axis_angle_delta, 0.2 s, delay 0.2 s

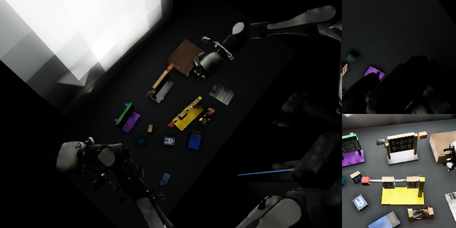R 484 -171 40, 9 0 -100, -4 100 0, 39, tips -48 -103 66, -48 -39 72, -30 -74 2, -42 -74 -12, -52 -71 -29. L 520 443 206, 14 -14 -98, 70 71 0, 57, tips 8 -111 80, 9 -28 81, 18 -73 14, 36 -72 6, 55 -70 -2. Camera 239 317 1011, 19 -21 -96, -76 -65 0

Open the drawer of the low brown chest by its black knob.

right position: 0.2 -0.2 -1.4; rotation: -0.77 -0.12 -0.62 0.3; gripper: 3.6; thumb: 0.0 0.0 0.0; index: 0.0 0.0 0.0
left position: 0.0 0.0 0.0; rotation: -0.54 0.00 0.84 0.1; gripper: 6.4; thumb: 0.0 0.0 0.0; index: 0.0 -0.1 0.0
